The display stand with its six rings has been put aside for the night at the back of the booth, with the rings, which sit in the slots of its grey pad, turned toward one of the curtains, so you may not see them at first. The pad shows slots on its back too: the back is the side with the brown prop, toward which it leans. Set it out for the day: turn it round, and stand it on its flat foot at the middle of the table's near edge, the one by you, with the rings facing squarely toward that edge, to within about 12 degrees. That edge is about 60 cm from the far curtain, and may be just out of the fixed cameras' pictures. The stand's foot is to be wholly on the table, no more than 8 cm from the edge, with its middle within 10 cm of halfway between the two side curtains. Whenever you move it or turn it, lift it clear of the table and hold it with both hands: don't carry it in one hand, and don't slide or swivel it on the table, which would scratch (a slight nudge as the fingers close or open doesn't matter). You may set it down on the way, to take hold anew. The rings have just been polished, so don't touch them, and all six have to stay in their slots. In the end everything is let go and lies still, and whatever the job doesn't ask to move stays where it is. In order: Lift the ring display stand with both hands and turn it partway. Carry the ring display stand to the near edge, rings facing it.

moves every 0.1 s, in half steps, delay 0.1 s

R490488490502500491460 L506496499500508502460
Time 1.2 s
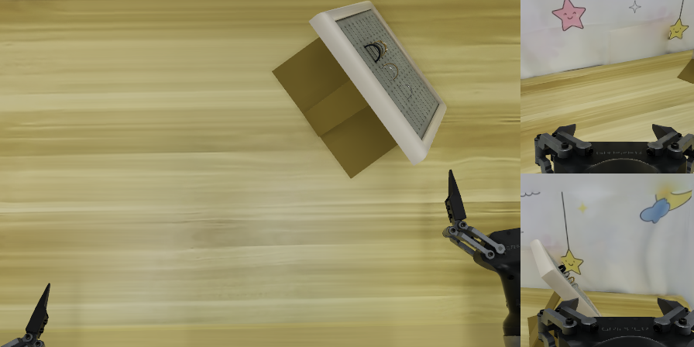C592 R569665253487527595599500514102e591642091 L430664225522558579596501472102e427615076

R480476482504502483460 L511494495501514504460
R456460477509500474468 L517494494500522508468
R445454475510498469487e525482491 L525494494500528510487e431454513
R459470482504496483500e530486498 L514496499499518506500e445458510
R457474489506494480500 L516500499497516507500
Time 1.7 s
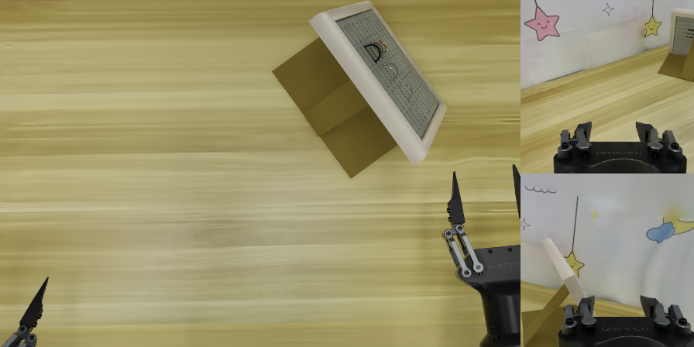C592 R562658249493524597597479512061e593640089 L435662224532558575590506457061e418610078

R453468492510494469500 L525496501500524510500
R436464496507490468500 L535494503502528510500
R439464503507488466500 L536498504502526510500
R439464511509486467500 L538498506502526510500e443478537
R440470515507486466500 L539496510502526510500e440478544
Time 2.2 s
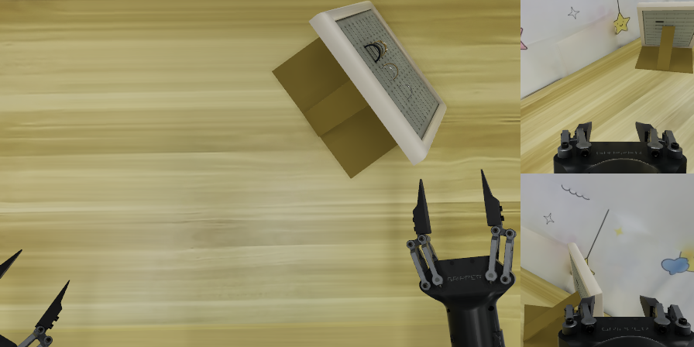C592 R550651248493520598586451517060e598642094 L443661225542561567578514439061e406605084

R438476518505484466500 L539500510502526510500
R439476521507482468500e504532554 L541500511502526510500
R442480527507482468500e495532554 L542498513503524512500
R447488528503482469500 L542498515505522511500
R448488532503482467500 L546496515506522509500
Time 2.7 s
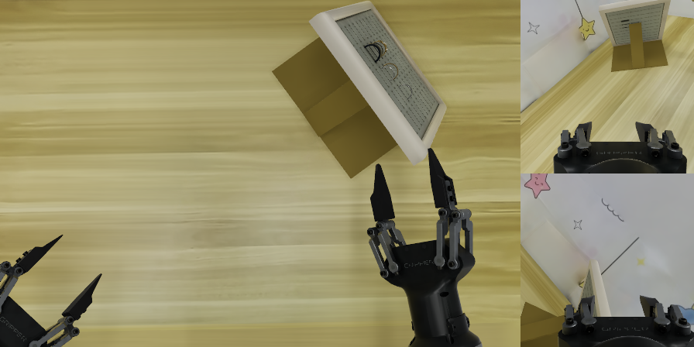C592 R535646253484519597563426525060e601649109 L453661227550564558561522423061e392602097

R450486533503480467500e497530572 L547496516504522509500
R450488533503478469500e485528565 L547496516504522509500
R457490536501482469500 L545496517506520509500
R455494538501480467500 L545498517506520509500
R455492538503478469500e489518580 L545498519506520511500e461470582
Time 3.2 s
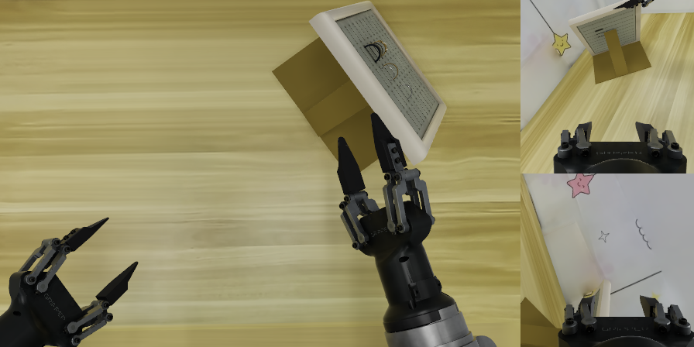C592 R523645261474525593532411533060e602655129 L465660231555566550543529415061e382599113

R459494540503480469500e474518567 L541500520506518511500e461464586
R463496539499482469500 L543500517506518509500
R464494541501480467500 L543500517506518509500
R464494541501478467500e483504581 L541500518506516509500
R468498540499478467500e478500576 L541500518506516509500
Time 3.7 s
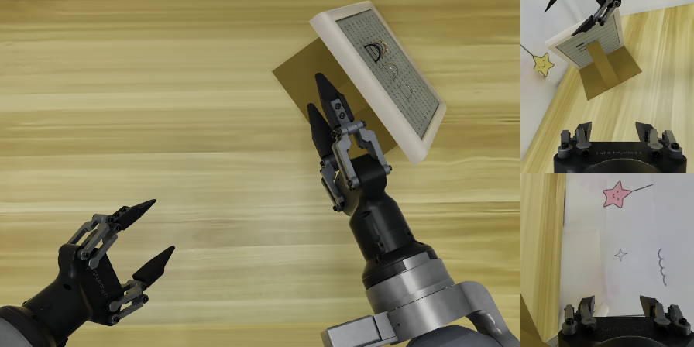C592 R512645270464534587498407535060e601657151 L477660235557568545525537411061e374589137

R472496539500480471500 L541500518508516510500
R474498540501480469500 L539500518508516510500
R473502537499478467500 L540500514508516510500
R475500536499478467500 L538502516508514510500
R477500536499478467500 L542502513506514509500
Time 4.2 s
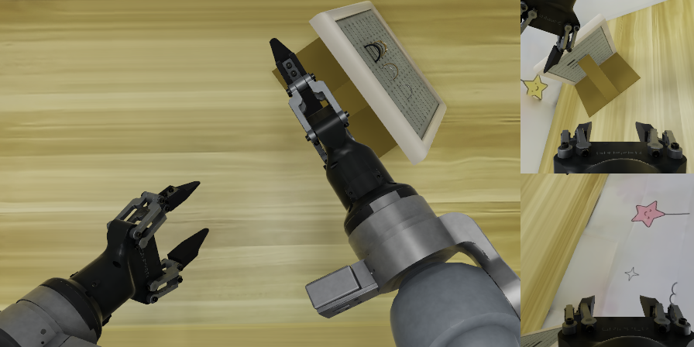C592 R505646279459546579464413533060e599654172 L488659240558570542509546411061e374566166

R479502533499478467500 L540500516508516508500
R481500535499480469500 L540498516510514508500
R484502530499480469500 L540498516510512508500
R486504530499478467500e505442581 L542498513508514508500
R489504527497478468500e509434580 L540498516510512508500
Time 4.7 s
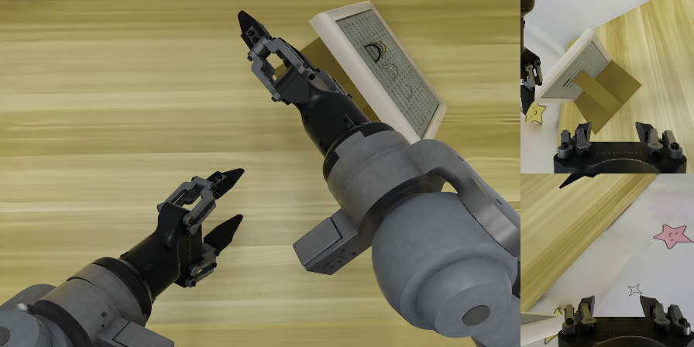C592 R500647285459559570435428524060e597644192 L499659243558571540494552415061e384555187

R496502529499480466500 L539496518512512508500
R498502527499480467500 L539498512510512508500
R494502522499478467500 L538496516510512508500
R500504520499480467500e505426560 L539496512510510508500
R500502518499480467500e507418560 L538494514512510508500
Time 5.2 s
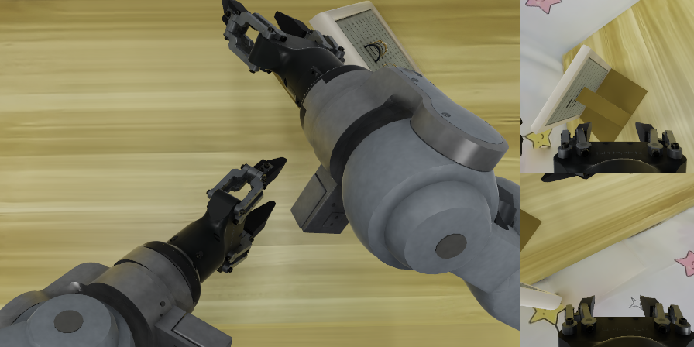C592 R498648290465572560414450509060e596630208 L509658246557572540481559421061e394551200

R511502520501480465500 L539494510512512508500
R509502514499478467500 L537492512514510507500
R510502508499478467500e501424541 L539492510513510505500
R514502509499480467500e503414542 L539492508513510505500e555474535
R521500510501480467500 L537492510514510507500e559468534
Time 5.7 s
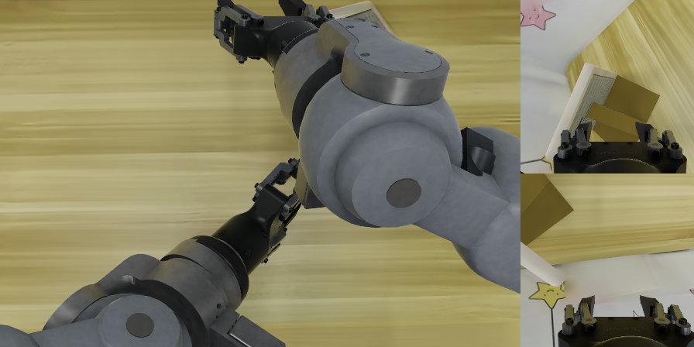C592 R500649293476581553403477491060e596612219 L519657248556570543471566431061e404548210

R522500506501480467500 L535490509514510509500
R522500497499478467500e497426525 L535488509514508507500
R523498495499478467500e501414524 L536488506515510505500
R534494497503480467500 L536490504515510505500e560470522
R535498490501480467500 L534490505513508505500e570462520
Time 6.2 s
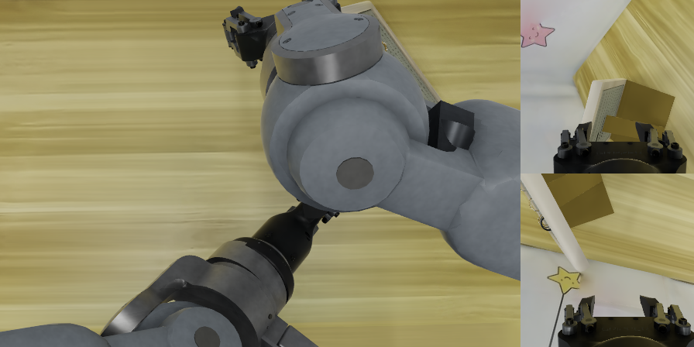C592 R506649292491586550404506471060e595595226 L528655250556568547461572443061e417543217

R531500481501478467500e500428510 L531486503516508507500
R532496479501476467500e504416509 L529486504518508506500
R537492482502478471500 L530486498515508505500
R533494485501484477500 L523490495511506504500e562464503
R525498484501488484500e504442499 L519492494507506503500e563458499
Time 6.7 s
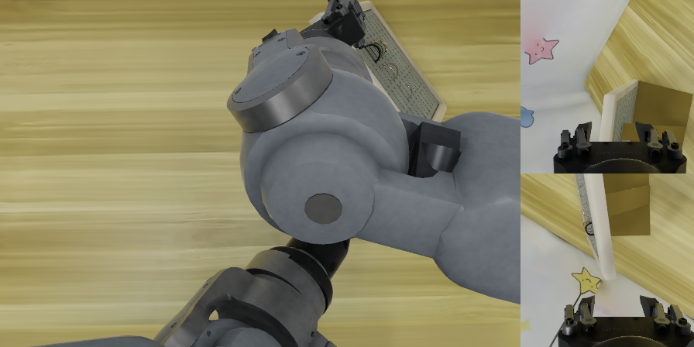C592 R514648288505587549416530454060e595580228 L536652250556564552454577455061e431538221

R520496488501492487500e500436500 L512492499507504503500
R521496491501494487500 L508494500507502503500
R514498491502494491500 L508496498e534480497
R508500490501494494500e495452497 L507498496502502502500e538476494
R510498492501494494500e493440495 L506494499504502501500
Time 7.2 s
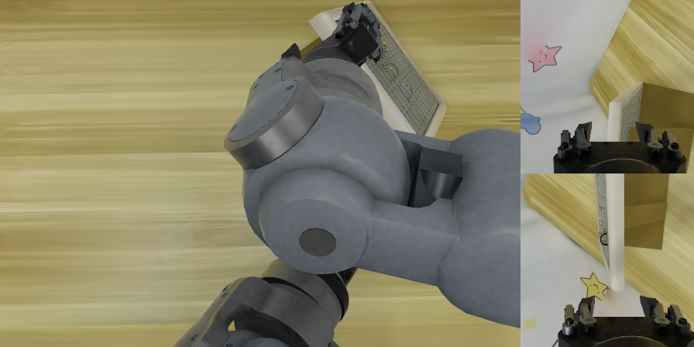C592 R518648285510586550423538449060e596570228 L539650250556563554451578460061e441532221

R516492497502496491500 L506496499504502501500
R513498493500496492500 L505496497
R505500495501496496500e491468498 L505498497e521488495
Re493472497 Le518488496
hold
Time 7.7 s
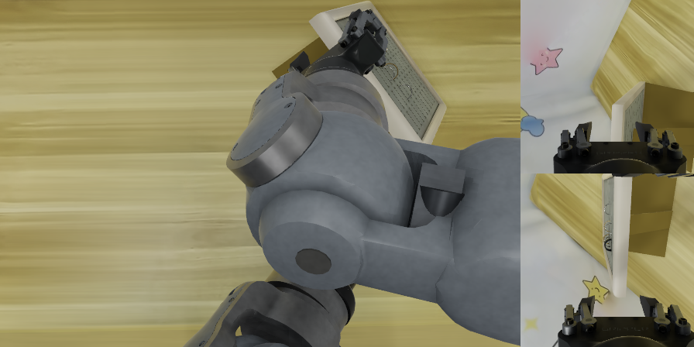C592 R521648283512585551426542447060e595561227 L540650250556562555450578462061e445530220

hold
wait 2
R498516502 L501510506
R497530505 L505524511
R500544508e479490505 L512534518
R501542512e474478504 L514532519
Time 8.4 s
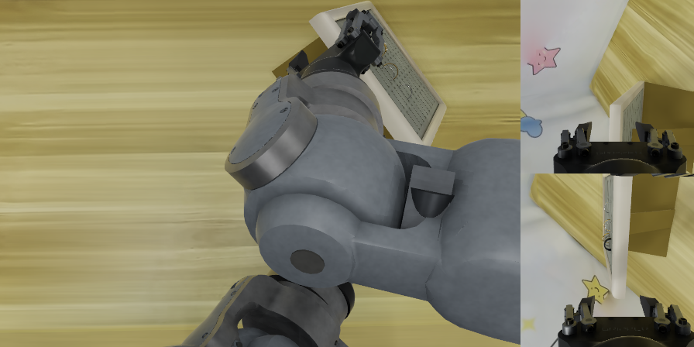C592 R520651284511585551427542446060e594561227 L540653251556562555450578463061e447531221

R508528517 L514524517
R507524515 L512520516
R505522511e486492501 L513516514
R504520509e484484501 L511514512
R505510513 L510512510
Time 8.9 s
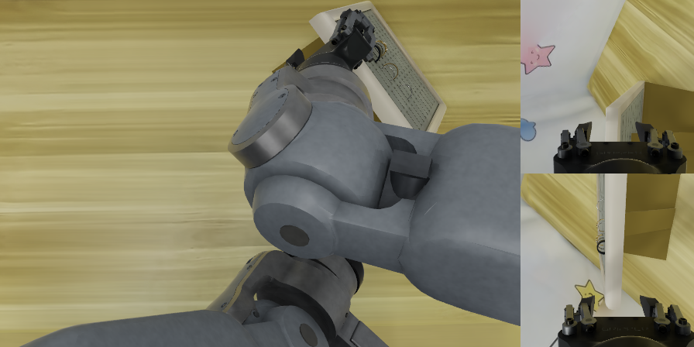C592 R520659287511585551427542446060e590559228 L543658255556562555450578463061e451536224

R504508509 L508508507
R504510507500502500484 L507508505500500500484
R503512505498500500484e488490501 L507510505500502500484
R504512507498500500489e485486499 L508510507500502500489
R505504511 L506510507
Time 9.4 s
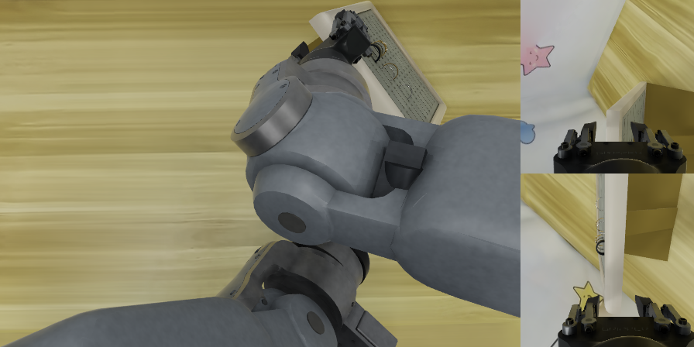C592 R521661288511586550427542446046e588557228 L545659256557561555450579463047e453537225

R503504505502502498460 L505508503500500500460
R502502502500502500460 L502504500500500500460
R500502500500500500467 L502502500500500500467
R500502500500500500483 L502500500500500500478
R500502500500500500483 L502500500500500500478
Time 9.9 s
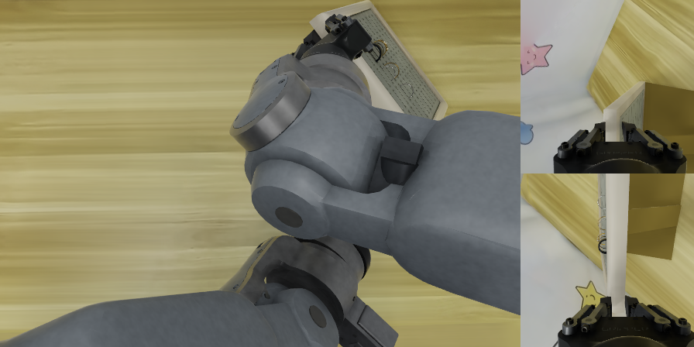C592 R521661289512585551427543447017e587556228 L546660257557562555450578463023e453538226

R500502500500500500483 L502500500500500500478
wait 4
R500488500 L502486500
R500474500 L502472500
R503464495500504500490 L500462492502504500490
R504462491500508502490 L497462484502508498490
R507472478500514502490 L493472467502514498490e468476483
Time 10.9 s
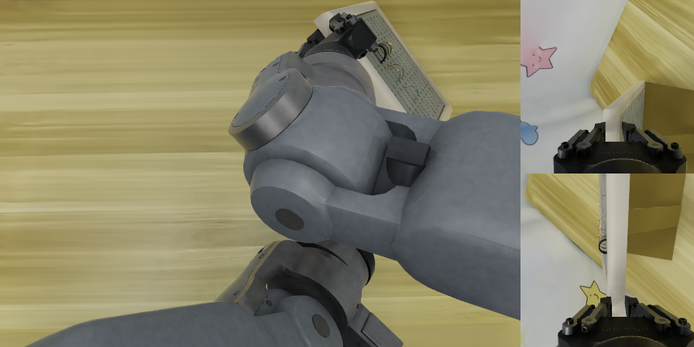C592 R522657288514585550426543448017e587554227 L546656255557562553449578464023e452534224

R512478471502520502490e489472494 L490478453502520500490
R518486459500528500490e485476495 L487488439500528500490
R527490453500532500490 L485490432500534500490e457480481
R512494471500518500490 L489494459500520500490e457498491
R514494472502518500490 L491494461500520498490
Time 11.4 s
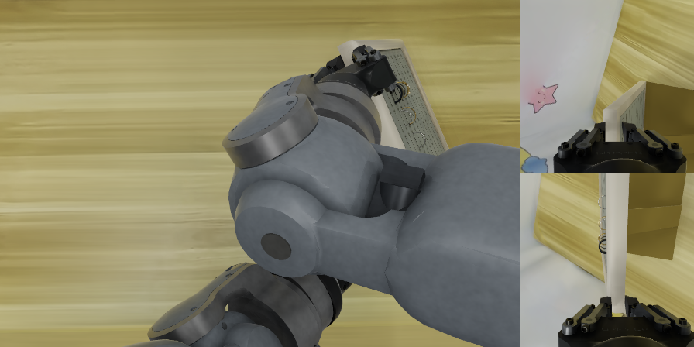C592 R527654279524586546416542466017e585549226 L543653242568562540442578477023e445529219

R531494463502530500490 L492496446500530498490
R535496454500534500490e488472492 L489496439500534498490
R537494455500536500490e485464489 L490496443500536500490e458498487
R540492459502534500490 L491494451500536500490e455502489
R542494460502534500490 L496494454500534498490
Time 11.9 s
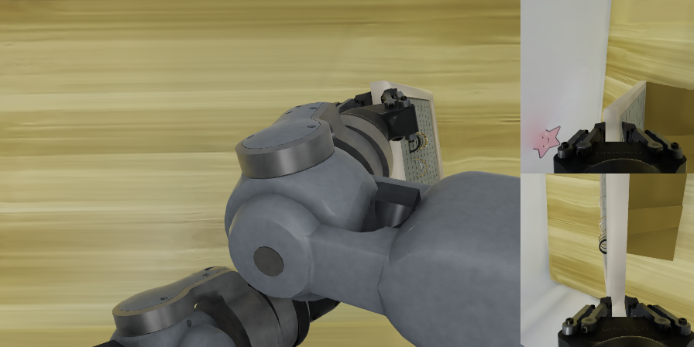C592 R536654267537586536410543491017e583545225 L540653228576562518438578494023e439526216

R546496457502534502490 L496496456500534498490
R548494457502536502490e499460484 L499496457500534498490
R550494456502536500490e493452479 L500496461500536498490e485506499
R551490460503534497490 L501494467502536498490e480512502
R552494458502534500490 L505494468500534498490
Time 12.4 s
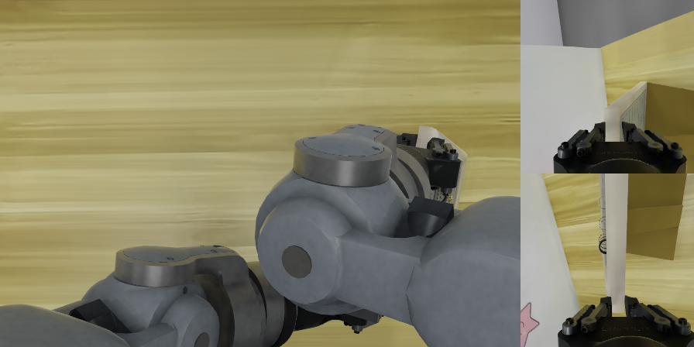C592 R548654255547585523412542522017e584539222 L539653216578562492439578515023e436526215

R555496453500536500490e514470481 L507496466500534498490
R535496474500520500490e494462481 L506496482500520498490
R530494479503516497490 L507496486500518498490e488516509
R536496468502524498490 L506498478500524500490e486522511
R536498470500522500490 L506498480500520500490
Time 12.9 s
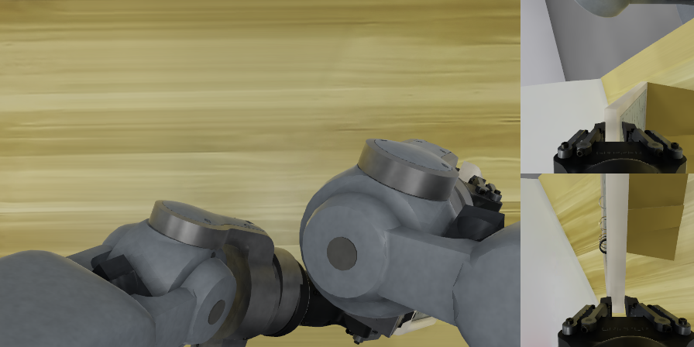C592 R558654244551585511420543543017e587534219 L540653209573562473445578530023e437528217

R530500477502518502490e503476485 L508500488500516498490
R524502478502514500490e493472485 L505502487498514498490
R522500487502510498490 L506500490498510498490e492520510
R516500488500510500490 L505502493500510500490e486522509
R510500492500508500490 L503500493500506498490
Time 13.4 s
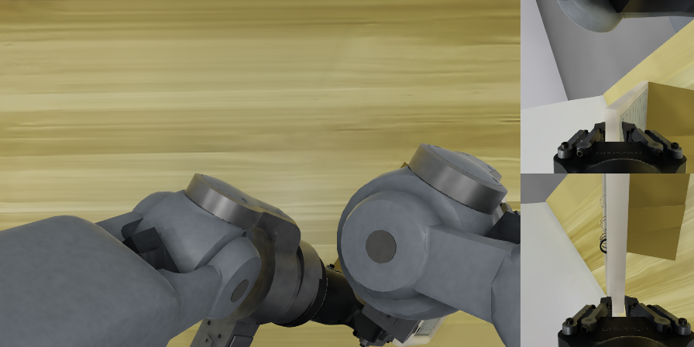C592 R564655238552585503427543554017e588531217 L541654206569562463450578538023e437532220

R507502494e489486494 L503502495498504498490
R507504496502504500490e486484493 L503504493498504498490
R510502498502504500490 L503504495
R507504496 L503504495498504500490e489518506
R507506494500504500490 L503506493e488522509
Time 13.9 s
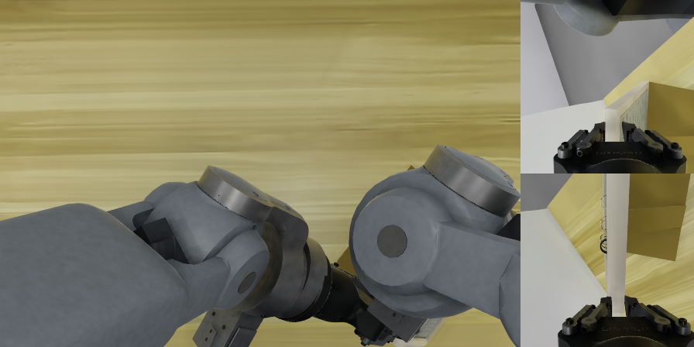C592 R566656236552585501429542557017e588530216 L541655205567562460452578540023e437535221

R505504497 L501504496
hold
Re491492498
Re491492498
R501496504
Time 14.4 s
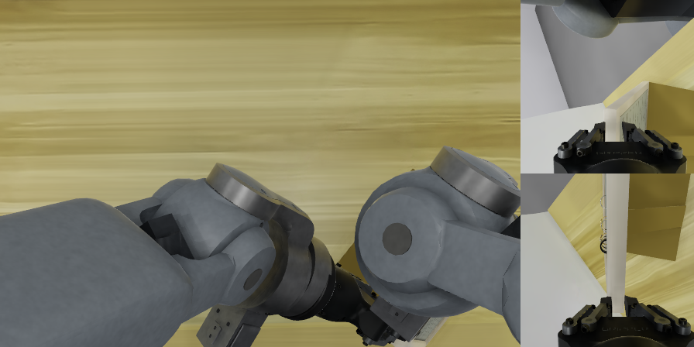C592 R567657235552585500430543558017e588530216 L542656205567562459452578540023e436537222

hold
hold
R500506502500502498490 L500506498498502498490
R500512502497502497490 L500510498495502497490
R498514502 L498512498
R498514502 L498512498
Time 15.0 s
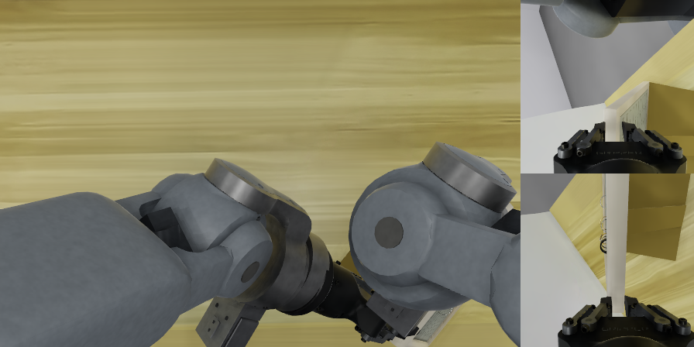C592 R567658235553585499431544557017e586530217 L542657205567560457453580539023e435539223

R498514502 L500514498e489520506
R500512502 L500510500e489520505
R501508504 L500508500
R499508504 L500508500
R499506504 L498506500
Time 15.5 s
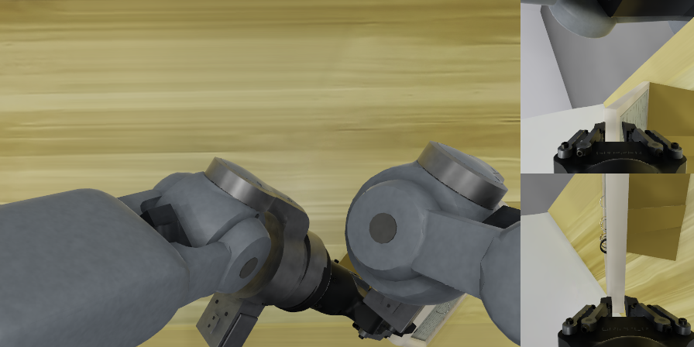C592 R567661235554584498431545557017e586532218 L542659204568560457454580538023e434542224

R498506502 L498506498
R498506502 L498504498
R498506502 L498504498
R498504502 L498504498
R498504502 L498504498
R498506502 L498504498
R498506502 L498504498
R498504502 L498504498
R498504502
R498504502
R498502500500500500528 L500502500500500500523
R500500498500500500529 L500500500500500500523
R493488497500500500539 L493490508500500500535
R485476497498500500522 L485480516502500500521
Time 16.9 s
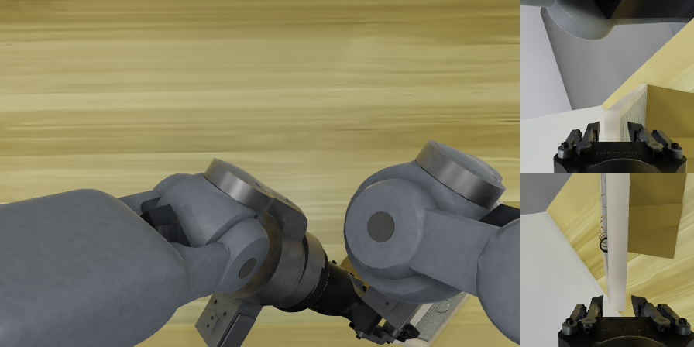C592 R567661236554584499432544558042e585532218 L541660204567560456453580538044e434542224

R473462498497500503512 L473468526504498501512
R467454499495502505500 L468462530
R471458500487506515500 L475464524508500510500
R480466500478510523500 L481472518514500517500
R493476504476514524500 L499474504516500519500
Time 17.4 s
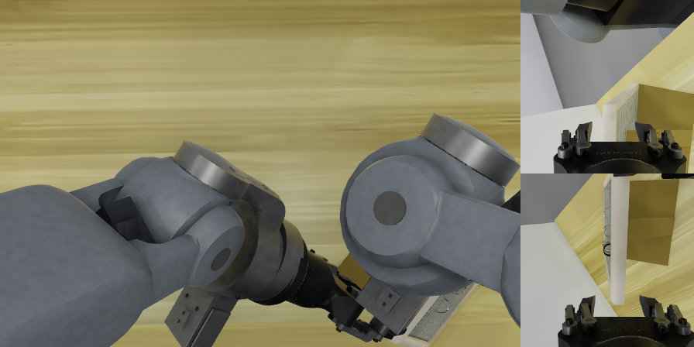C592 R562652235548587490430545556059e588529215 L534654209563566459448575541060e431534218

R497484507476514524500e534502488 L509478496515500521500
R498482509475516524500e519498492 L513470495516502519500
R502474518476516520500 L511462502516502519500
R499484515481516514500 L511476502514502515500
R497500503485514514500 L513492501513502512500e520482488
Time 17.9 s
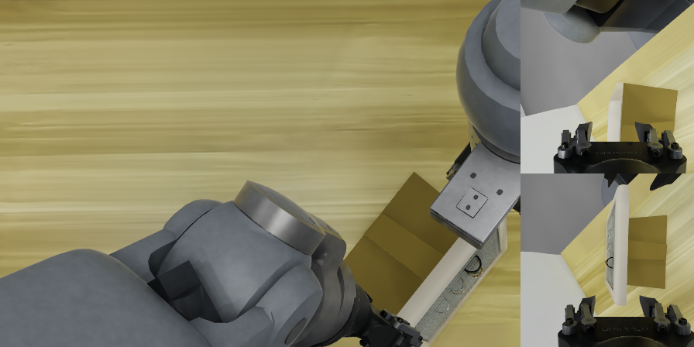C592 R561646236527590465429543555059e597530214 L535647208549581469436558550060e440518210

R495504497490506508500e488496503 L506498501508500507500e500500500
Re479486498 L508494500
L503496503
L503496503
R498498498 L503496503
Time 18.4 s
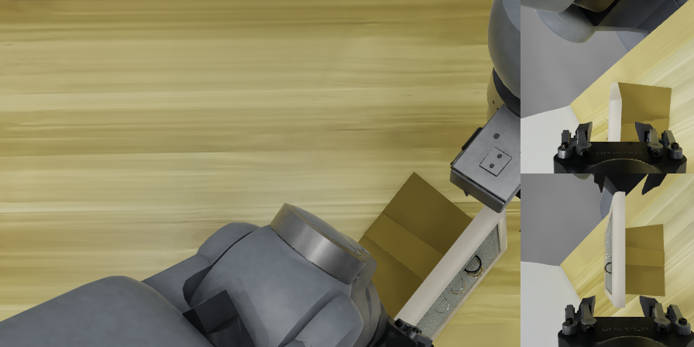C592 R561646237522589459429543556059e596532214 L536647208545585472434553553060e442516209

L505496503
L503496503
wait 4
R503514495 L504514501
R505530493 L510528498
R509542486 L512540491498502500500e502542538
R511540483500502498500e485500505 L512538491e494550540
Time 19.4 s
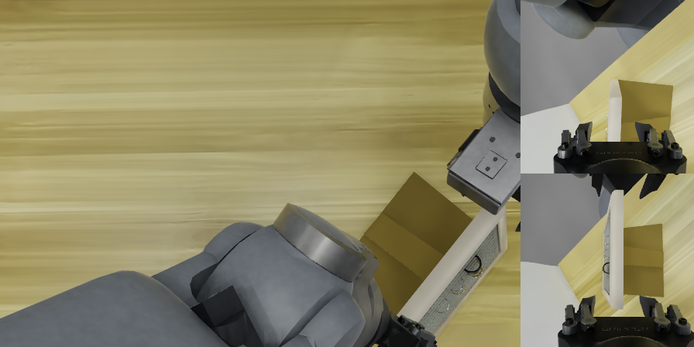C592 R561650236521589460429543556059e596532215 L537650208546584472434553553060e443518211

R509532484e482494504 L515528493
R507524486 L513522493
R506520489 L509520494e494532522
R506520489 L509518494e487538523
R504516491 L509514494
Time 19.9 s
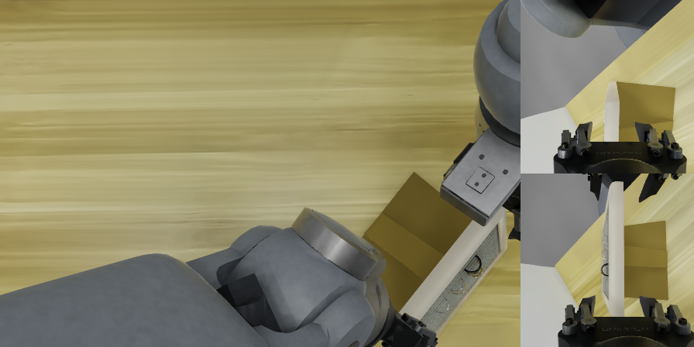C592 R562657233522589459430543557059e594533216 L540657207546584472434553553060e442527218

R504512491 L507510496
R502512491498500500485 L505510497500502500485
R504514491498500500485e492498502 L505512495500502500485e489528515
R505514493500500500489e492498502 L507512494500502500489e485534518
R505510495 L505508495
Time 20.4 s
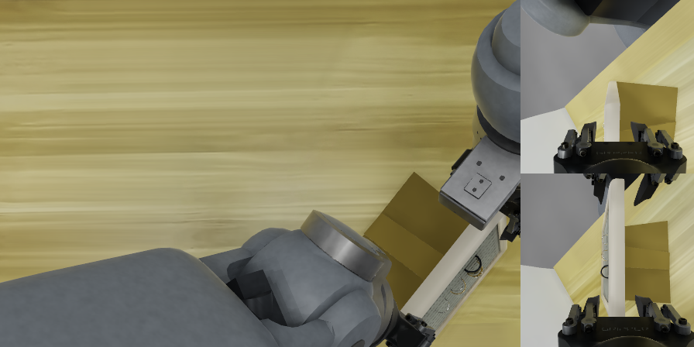C592 R563660232521589459430543556046e594534217 L541659206546584472435553554047e441532221

R501504496500500500460 L503504497498500500460
R501502496500500500460 L502502500498500500460
R502502498500500500467 L502502500500500500467
R502502498500500500484 L500504498500500500484
R502502498500500500484 L500504498500500500484
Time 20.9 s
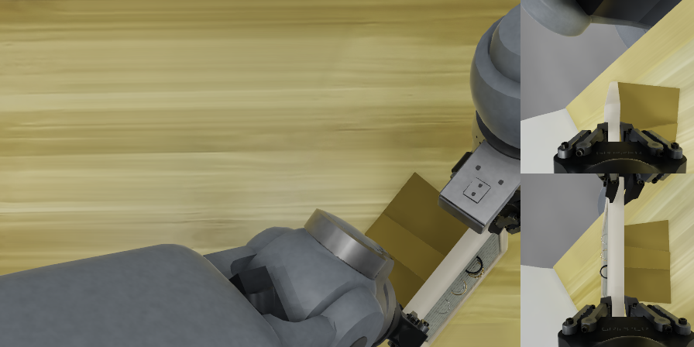C592 R563660231522589459430543557017e594533216 L542660206546584471435554553017e440534222

R500502498500500500484 L500502498500500500484
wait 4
R500486500 L500488498
R500472500 L500474498
R494464499500504500490 L490466502500504500490
R487464499500508500490 L478466503500508500490e466490485
R474472491500514500490 L460474503500514500490e456498485
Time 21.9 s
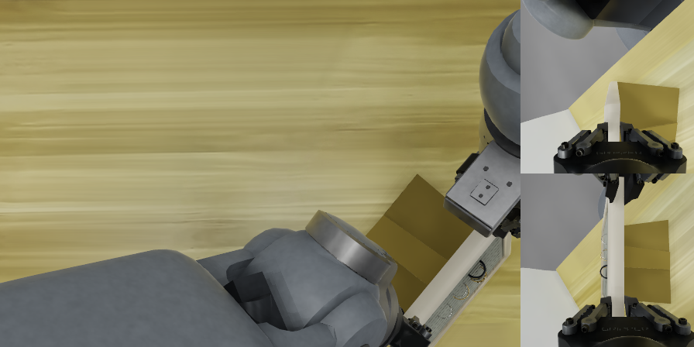C592 R562656231520589458431543558017e594531215 L541656205545584470436554555017e438532220

R463478490500520500490 L446480506500520500490
R454486485500524500490 L436488506500522500490
R450490486502526500490 L432492509500524500490
R459494489502520500490 L442494506498520500490e480488484
R459496489500520500490 L444496506498520498490e488484484
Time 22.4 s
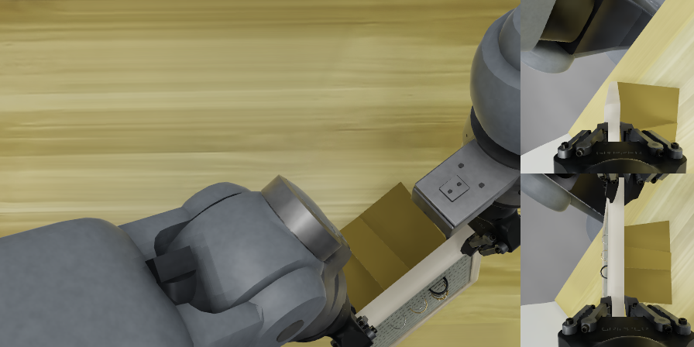C592 R552653227511589455444543571017e594529214 L525652207538585462448553567017e426533216

R448496487500524500490 L432496509500524500490
R454496487500520500490 L441496509498520500490
R454496485500522500490e509512504 L442496506498520500490e507472484
R447498483500526500490e515516505 L433496511498524502490e507474484
R452498486500522500490 L441496509498520502490
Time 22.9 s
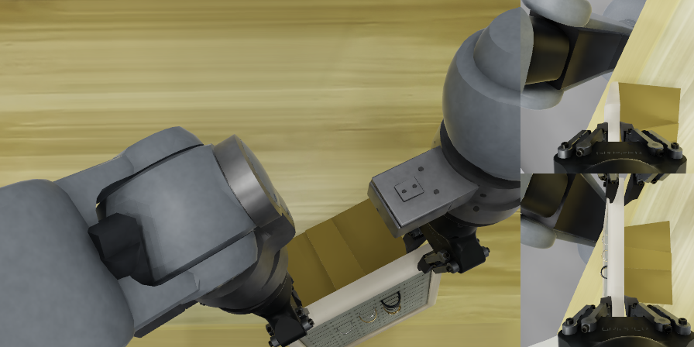C592 R539652223502588453461543581017e593530215 L509652209529584455464553577017e424529213

R452498486500520500490 L442498508498520502490
R443498482500524500490 L433498511500524500490e514474487
R452498486502520500490 L442498508500518500490e530462487
R448500485502520500490 L441496509498520502490
R445500481500524500490 L437498510498522502490
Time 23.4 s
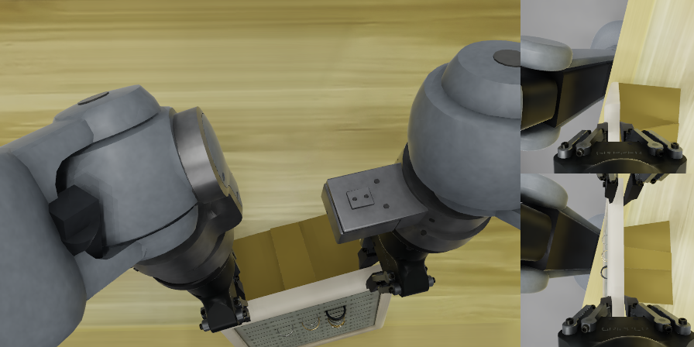C592 R526652219492589454479543588017e593532216 L494652211519584450481553583017e427525210

R451502484500520500490 L445500510498518500490e531476493
R461502488500516500490e477486499 L457500507500516500490e538472494
R465502491500514502490e469478497 L461500509500514502490
R474502493502510500490 L471502506500510502490
R480502494502508500490 L477502505500508502490
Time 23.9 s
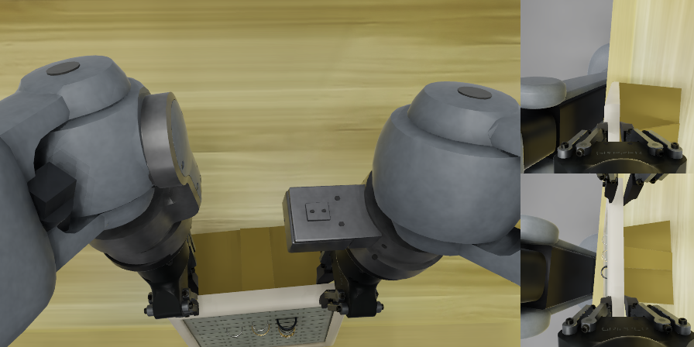C592 R515653215484589456493543590017e590530216 L482653213510584447495553584017e431521210

R484502493500506498490 L482500502
R487504495e469480497 L486502501498504500490
R489506496500504500490e464478496 L488504503
R494506501 L491506506500502500490
R494504499500504500490 L491504504500504500490
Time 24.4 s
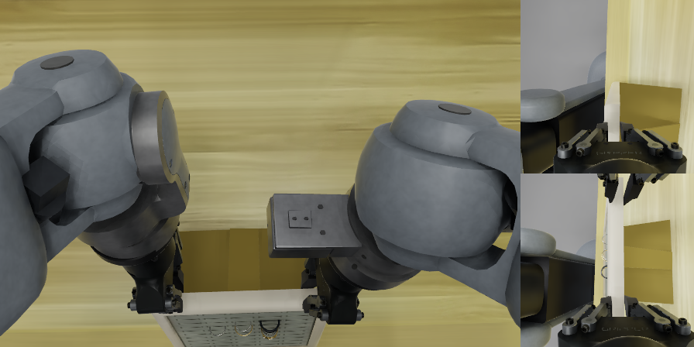C592 R511655214482589457498543590017e585528216 L478654214507584447499553585017e431522210

R491504498 L488506503
R493504497500504500490e484494499 L492504500
R496502499e483492498 L494502499
hold
hold
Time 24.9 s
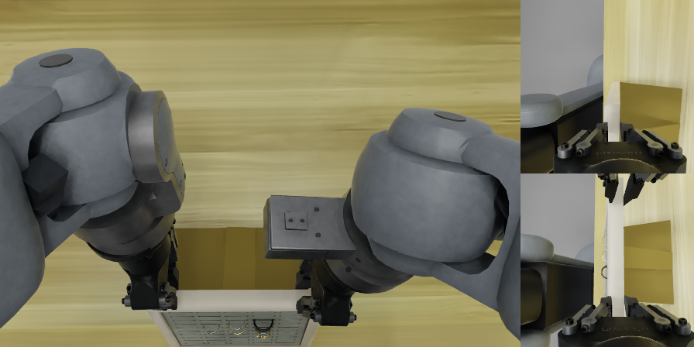C592 R510656214481589458500543590017e583527216 L476656214506584447501553585017e431523211

hold
R500506500496500499490 L498506500496500501490
R500512500494500499490 L498512500494500501490
R498516502494500499490 L498514502494502501490
R498508502 L498508502
R500508502 L498508502
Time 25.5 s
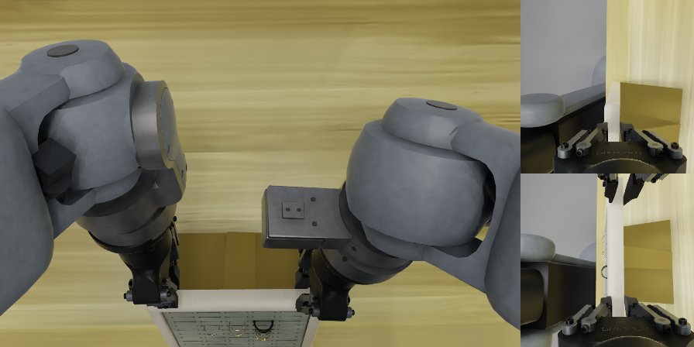C592 R510658213481587455500546589017e582529217 L476658214506582443500557582017e432525213

R500510502 L498510502
R500512502 L498510502
R500510502 L498508502
R500508502 L498508502
R500506502 L498506502
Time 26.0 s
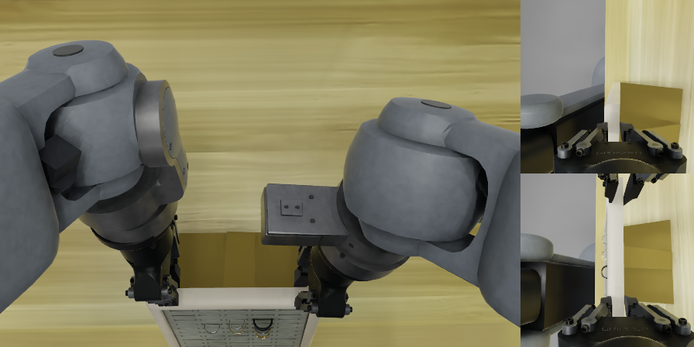C592 R509660213481587455500546589017e581531218 L476659214506582443500557582017e433526214

R500504502 L498502502
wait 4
R500500502500500500529 L500500502500500500528
R500500502500500500529 L500500502500500500528
R498500500500500500524 L502500500500500500524
R498498500500500500507 L502500498500500500508
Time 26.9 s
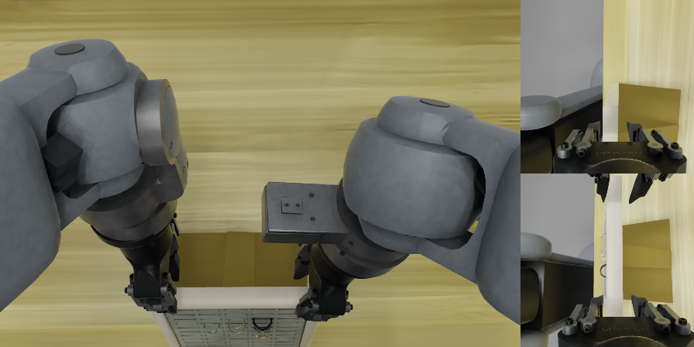C592 R510661214482587455500546589040e581531219 L476660214505582444501557583040e433527215

hold
hold
hold
hold
R501486506500500500516 L502488508500500500516
R505474513500500500516 L499476516500500500516
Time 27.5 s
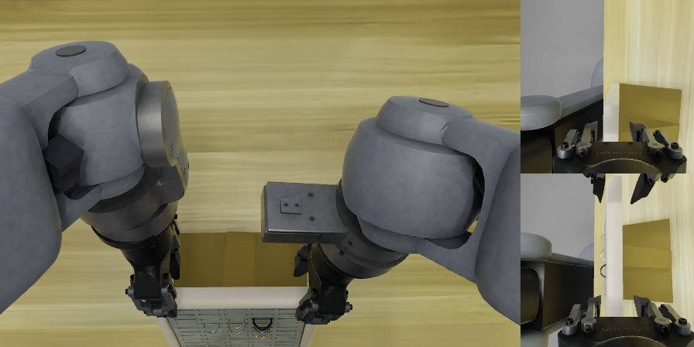C592 R510660214482587454500547588046e581531218 L476660214505582443501557582046e433526214

R507462525500500502511 L499464531502500500511
R510454528 L496456536
R510456528 L496458536
R510462527 L495464532
R505478515 L496480519
